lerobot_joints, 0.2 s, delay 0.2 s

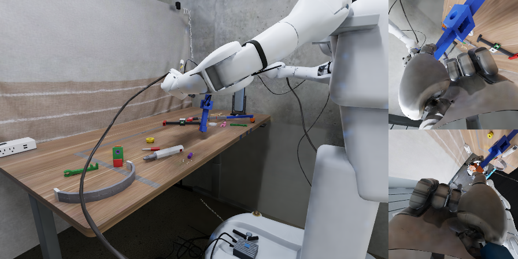R joints -83 -57 24 -118 -45 42 -27, 422 -159 340, 62 60 -51, -36 -35 -86, 42, tips -52 -137 235, -49 -187 235, -20 -142 134, 1 -143 131, 21 -149 123. L joints 15 53 58 -92 -30 -24 -33, 467 -13 243, -53 -68 -50, 82 -56 -11, 17, tips -62 152 217, -63 179 218, -32 149 122, -11 151 120, 9 157 112. Camera -16 916 329, 50 -82 -27, -85 -52 0
{"right_j1.pos": -83.2, "right_j2.pos": -57.0, "right_j3.pos": 24.1, "right_j4.pos": -118.3, "right_j5.pos": -45.4, "right_j6.pos": 41.7, "right_j7.pos": -27.4, "right_grip.pos": 44, "right_thumb_x.pos": -52.0, "right_thumb_y.pos": -136.7, "right_thumb_z.pos": 234.7, "right_index_x.pos": -49.1, "right_index_y.pos": -187.0, "right_index_z.pos": 234.9, "right_middle_x.pos": -19.9, "right_middle_y.pos": -142.3, "right_middle_z.pos": 134.2, "right_ring_x.pos": 1.1, "right_ring_y.pos": -142.9, "right_ring_z.pos": 130.8, "right_little_x.pos": 20.9, "right_little_y.pos": -148.7, "right_little_z.pos": 123.5, "left_j1.pos": 14.6, "left_j2.pos": 52.6, "left_j3.pos": 57.9, "left_j4.pos": -91.6, "left_j5.pos": -30.2, "left_j6.pos": -23.9, "left_j7.pos": -32.7, "left_grip.pos": 17, "left_thumb_x.pos": -62.0, "left_thumb_y.pos": 152.3, "left_thumb_z.pos": 217.0, "left_index_x.pos": -62.9, "left_index_y.pos": 179.2, "left_index_z.pos": 218.3, "left_middle_x.pos": -31.6, "left_middle_y.pos": 148.8, "left_middle_z.pos": 122.2, "left_ring_x.pos": -10.7, "left_ring_y.pos": 150.6, "left_ring_z.pos": 119.7, "left_little_x.pos": 9.0, "left_little_y.pos": 156.5, "left_little_z.pos": 112.4}

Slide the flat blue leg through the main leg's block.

{"right_j1.pos": -98.5, "right_j2.pos": -49.5, "right_j3.pos": 45.4, "right_j4.pos": -116.7, "right_j5.pos": -30.7, "right_j6.pos": 43.4, "right_j7.pos": -15.3, "right_grip.pos": 47, "right_thumb_x.pos": -51.8, "right_thumb_y.pos": -137.1, "right_thumb_z.pos": 234.7, "right_index_x.pos": -49.0, "right_index_y.pos": -186.6, "right_index_z.pos": 234.8, "right_middle_x.pos": -19.9, "right_middle_y.pos": -142.3, "right_middle_z.pos": 134.1, "right_ring_x.pos": 1.1, "right_ring_y.pos": -142.9, "right_ring_z.pos": 130.8, "right_little_x.pos": 20.9, "right_little_y.pos": -148.7, "right_little_z.pos": 123.5, "left_j1.pos": 17.2, "left_j2.pos": 60.5, "left_j3.pos": 55.6, "left_j4.pos": -104.5, "left_j5.pos": -44.7, "left_j6.pos": 1.6, "left_j7.pos": -21.5, "left_grip.pos": 0, "left_thumb_x.pos": -61.9, "left_thumb_y.pos": 152.3, "left_thumb_z.pos": 217.0, "left_index_x.pos": -62.9, "left_index_y.pos": 179.2, "left_index_z.pos": 218.2, "left_middle_x.pos": -31.6, "left_middle_y.pos": 148.8, "left_middle_z.pos": 122.2, "left_ring_x.pos": -10.7, "left_ring_y.pos": 150.6, "left_ring_z.pos": 119.7, "left_little_x.pos": 9.0, "left_little_y.pos": 156.5, "left_little_z.pos": 112.4}
